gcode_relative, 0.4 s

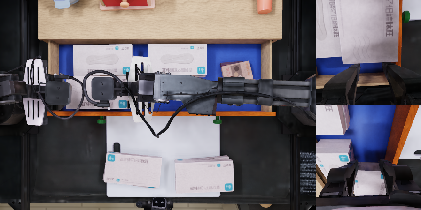R 36 71 122, 1 35 -94, -100 -1 -1, 34. L 28 259 123, 0 -33 -94, -100 1 -1, 34. Camera 1 -3 755, -1 1 -100, 0 -100 -1

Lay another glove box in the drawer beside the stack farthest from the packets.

T1 G91 G1 X-2.4 Y-2.6 Z-17.2 A-0.4 B0.0 C-0.3 S34.2
T2 G91 G1 X-1.2 Y-1.8 Z-16.7 A0.0 B0.0 C0.0 S34.0
